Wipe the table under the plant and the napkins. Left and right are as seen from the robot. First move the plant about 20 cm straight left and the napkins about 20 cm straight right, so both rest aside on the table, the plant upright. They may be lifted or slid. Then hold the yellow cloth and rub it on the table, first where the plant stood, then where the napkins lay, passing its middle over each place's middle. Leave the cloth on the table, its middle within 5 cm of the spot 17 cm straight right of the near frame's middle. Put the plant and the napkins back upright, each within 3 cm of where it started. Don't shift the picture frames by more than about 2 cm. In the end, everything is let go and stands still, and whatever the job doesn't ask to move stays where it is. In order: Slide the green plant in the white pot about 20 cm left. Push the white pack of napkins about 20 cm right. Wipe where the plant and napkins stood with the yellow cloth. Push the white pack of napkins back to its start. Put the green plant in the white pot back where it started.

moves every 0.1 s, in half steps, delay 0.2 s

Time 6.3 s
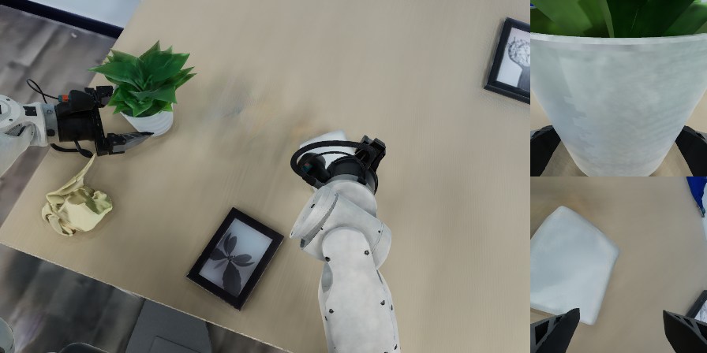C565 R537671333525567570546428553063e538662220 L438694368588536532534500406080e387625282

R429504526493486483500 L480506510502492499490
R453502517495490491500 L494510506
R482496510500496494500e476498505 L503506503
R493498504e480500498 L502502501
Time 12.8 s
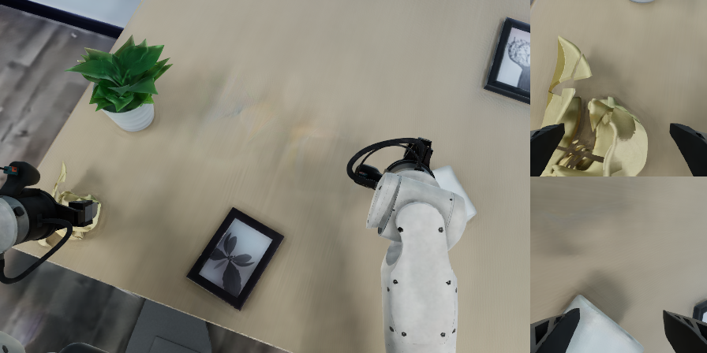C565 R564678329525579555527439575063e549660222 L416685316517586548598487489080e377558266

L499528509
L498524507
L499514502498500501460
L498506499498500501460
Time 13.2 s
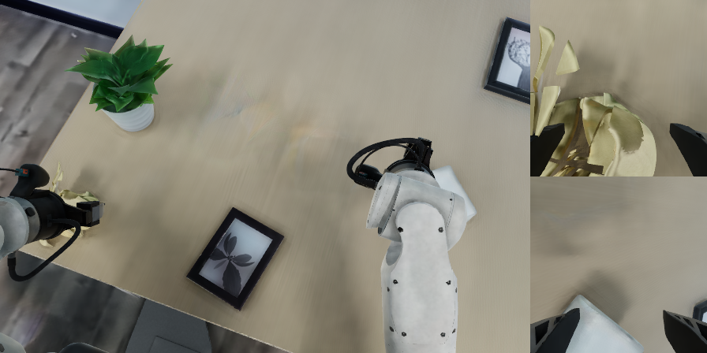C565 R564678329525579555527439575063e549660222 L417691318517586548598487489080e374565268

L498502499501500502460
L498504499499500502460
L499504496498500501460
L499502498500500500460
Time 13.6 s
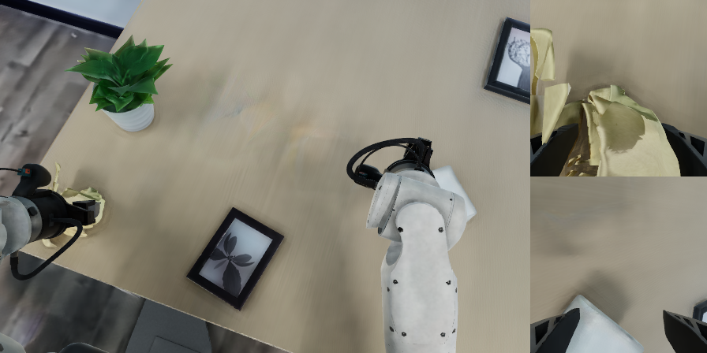C565 R564678329525579555527439575063e549660222 L416692319517586548598487489059e374566269

hold
hold
L498490499
L498476499
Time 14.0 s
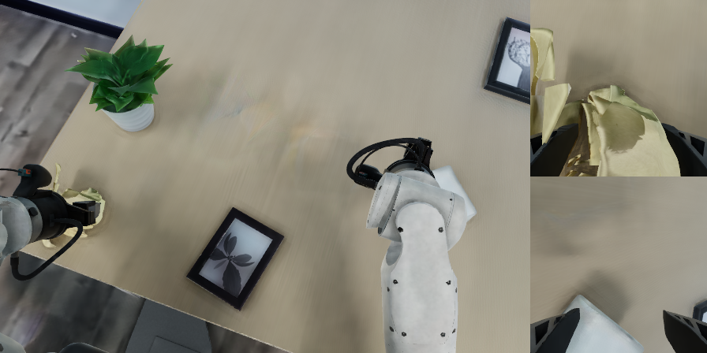C565 R564678329525579555527439575063e549660222 L417692318517586547598487489059e374566269

L502450501
L503430503
L504440505
L502460506
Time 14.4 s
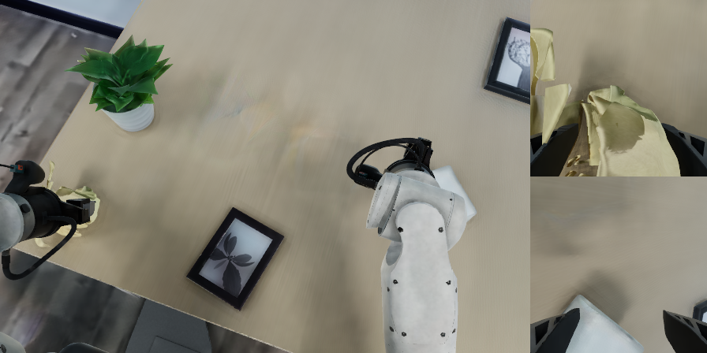C565 R564678329525579555527439575063e549660222 L416685318516587547599487489059e376560267

L503480503
L503492503
L504496501
L502496501
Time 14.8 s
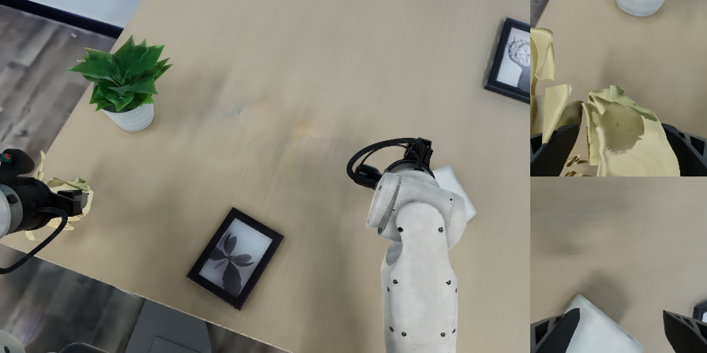C565 R564678329525579555527439575063e549660222 L416679318516587547599488489059e380552264

L502498501
L503498503
hold
hold
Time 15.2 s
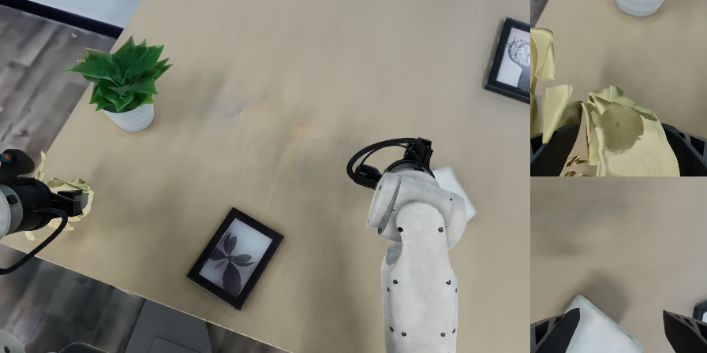C565 R564678329525579555527439575063e549660222 L416679318516587547599487489059e380552264

hold
hold
hold
hold
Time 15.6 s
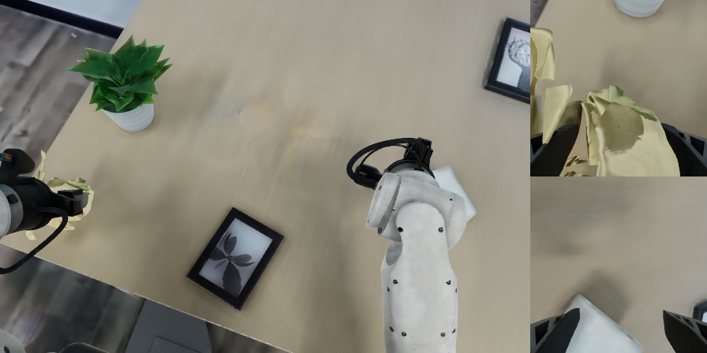C565 R564678329525579555527439575063e549660222 L416678318517587547599487489059e380552264

hold
hold
hold
hold
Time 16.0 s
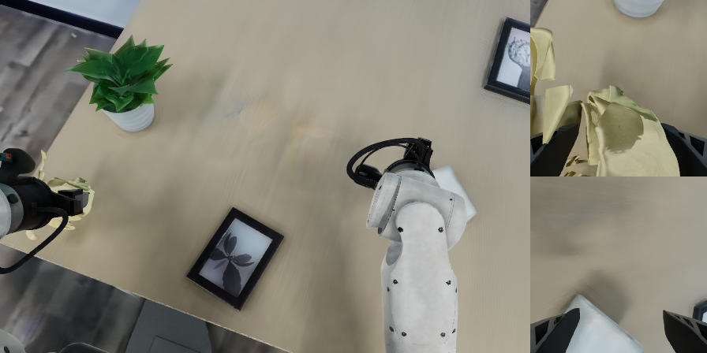C565 R564678329525579555527439575063e549660222 L416678318517587547599487489059e380552264

hold
hold
hold
hold
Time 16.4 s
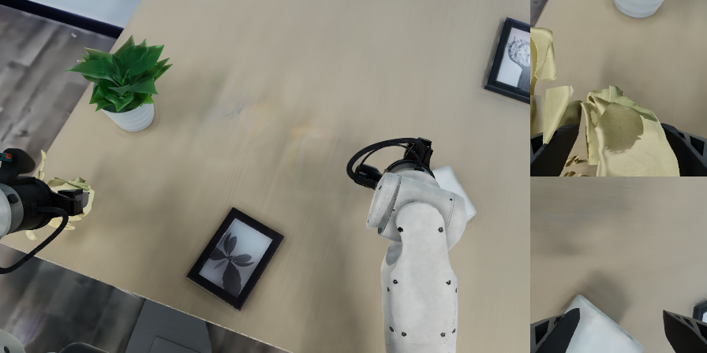C565 R564678329525579555527439575063e549660222 L416678318517587547599487489059e380552264

hold
hold
hold
hold
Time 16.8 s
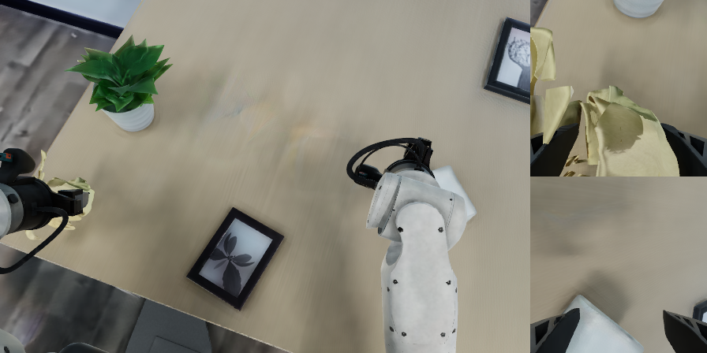C565 R564678329525579555527439575063e549660222 L416678318517587547599487489059e380552264

hold
hold
hold
hold
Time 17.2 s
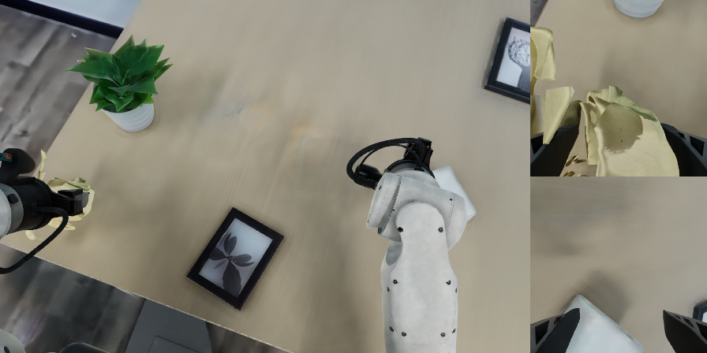C565 R564678329525579555527439575063e549660222 L416678318517587547599487489059e380552264

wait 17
R499488496502500501500 L513500500500502500490
R498476494506498500500 L524500503501504502490
R508464485511496501500 L556500506501512502490
R516458478515494500500 L582500508501518504490
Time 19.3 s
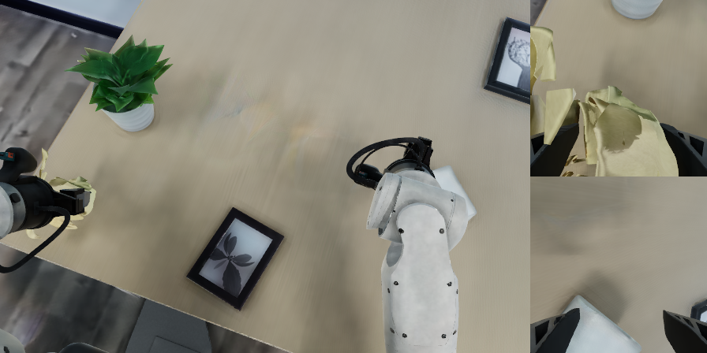C565 R563676329525579557527438574062e550660221 L418678319517586548599488488059e379554264

R549476470514496498500 L609500515501522504490
R574500463510498499500 L627500518503524503490
R604514449508498500500e542484420 L632500528504526501490
R615518446508496500500e543478414 L630502535502526501490
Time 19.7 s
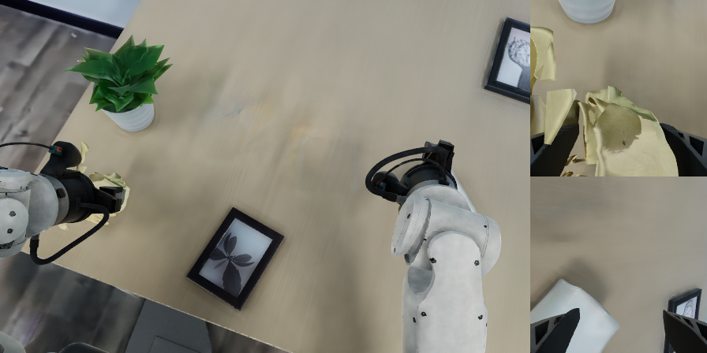C565 R569669326522572566524431568062e552659214 L435679321518587546597492476058e375568268

R613518446505498496500 L618506558504520501490
R594520452504500499500 L619506574504518499490e587768505
R565516465502500499500 L621506593504518499490e613678549
R541514477500500500500 L608506601506518498490
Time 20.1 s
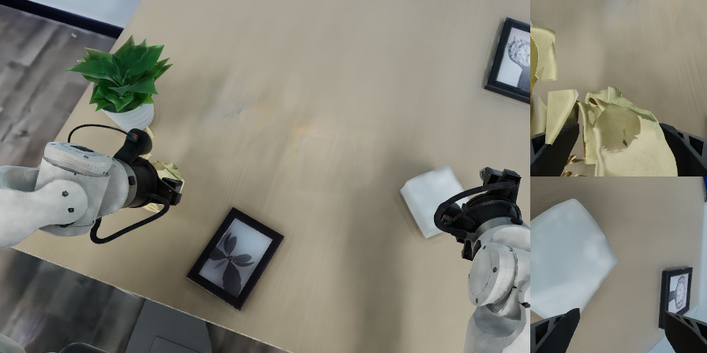C565 R591670317520566572522425563062e559656200 L458681329523588543591497459058e374612270

R517508488 L582510598505516503490
R508504493 L575514588503514503490
R501502498 L554516567503510503490e554494559
L535520546501506502490e529478548
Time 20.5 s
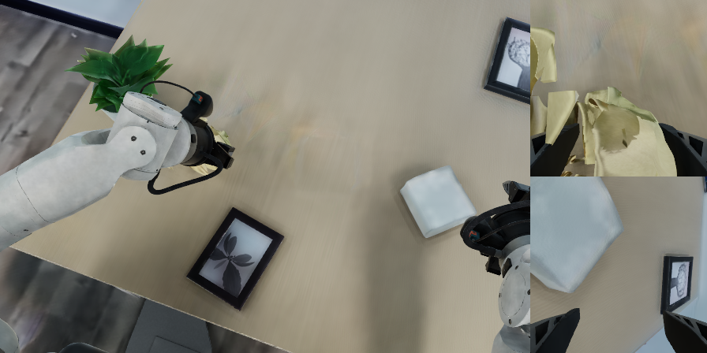C565 R598672313520566573522425562062e560655196 L478683348528587542585499447058e394636280

L513528528
L505534511
L500536500e495484512
L498532499e492478515
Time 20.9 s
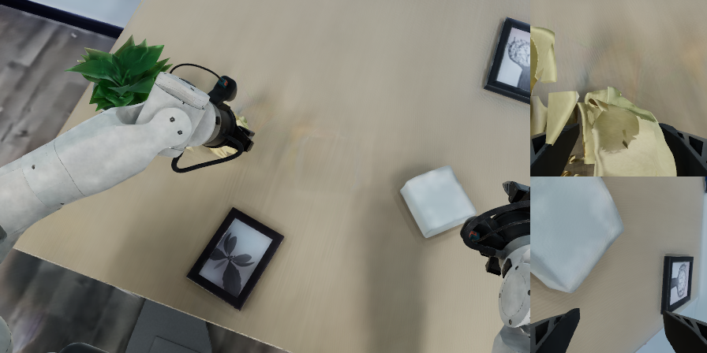C565 R598672313520566573522425562062e560655196 L485688356529586542583500444058e401635288

L494516502
L494510500
L495508497
L495508497
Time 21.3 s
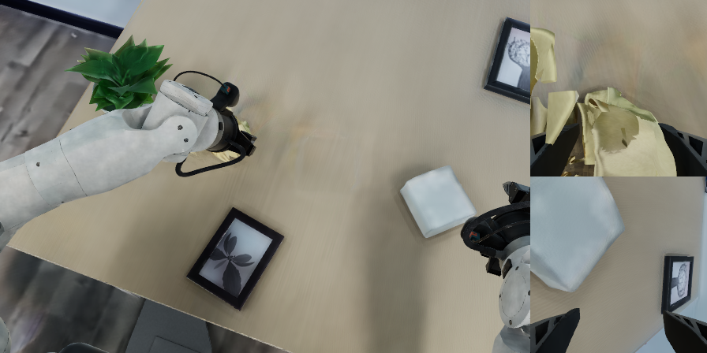C565 R598672313520566573522425562062e560655196 L486691356529586542582499443058e401632290

L495508497
L495508497
L496508499
L496508499
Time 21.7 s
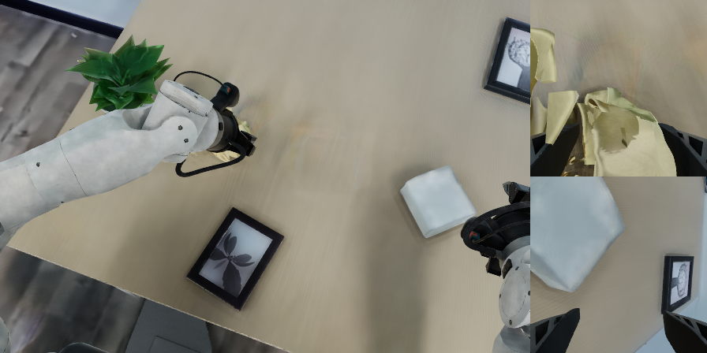C565 R598672313520566573522425562062e560655196 L486691356529586542582499443058e401632290

L495506497
L497504497
L497504497
L497504497
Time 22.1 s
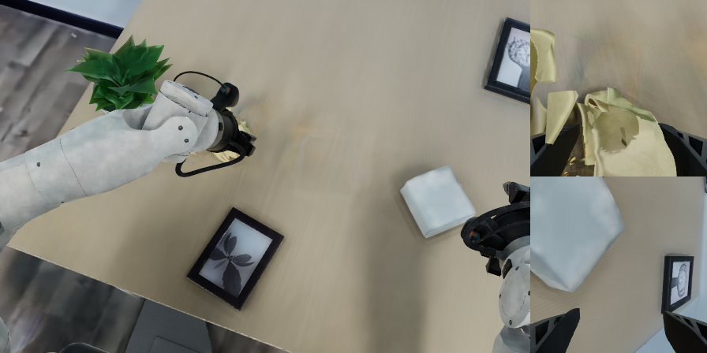C565 R598672313520566573522425562062e560655196 L486692357529586542583500444058e401632290

L497504497
L497504497
L512504532
L527502569
L522498552
L509498516e507478523
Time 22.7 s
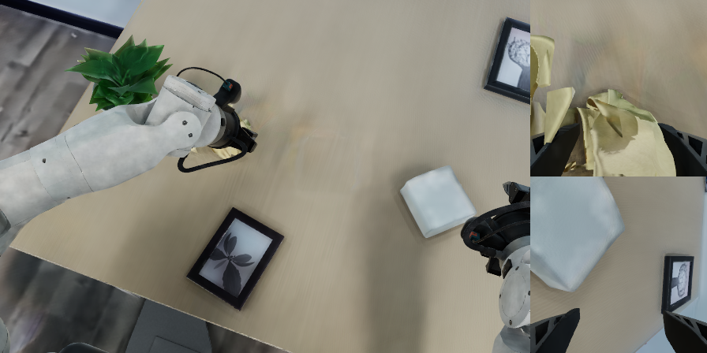C565 R598672313520566573522425562062e560655196 L487692361529587541582500443057e403632292

L495500464e473478500
L480500427
L479502406
L479502406
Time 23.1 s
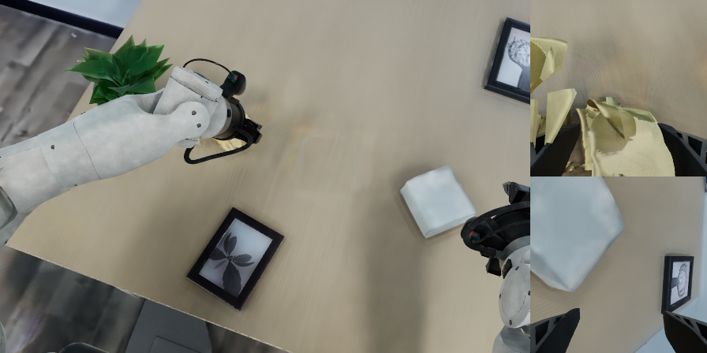C565 R598672313520566573522425562062e560655196 L488692361528586542583501444057e404630294

L493502442
L504502478
L521500529
L537500566e547498538
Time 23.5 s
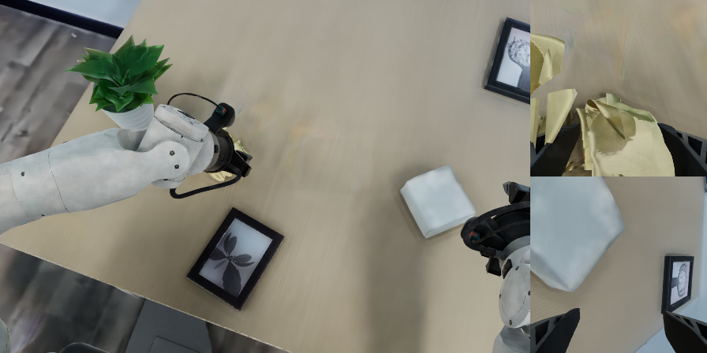C565 R598672313520566573522425562062e560655196 L484692347528586542583501444057e397629290

L539500586e558492547
L533500588
L520500552
L509500516
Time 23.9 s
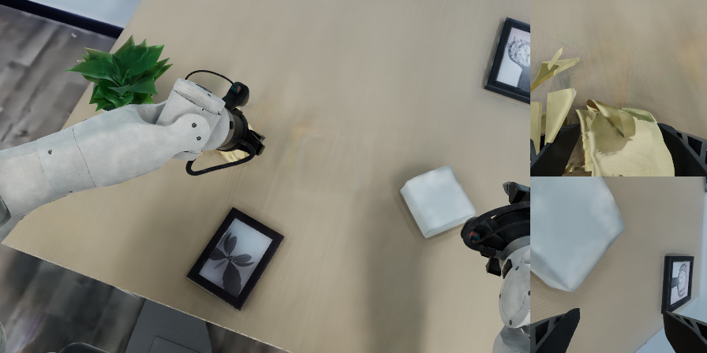C565 R598672313520566573522425562062e560655196 L491693359529587541582500443057e404629295

L495500464
L483500426e454490481
L479502406e446488475
L477504405
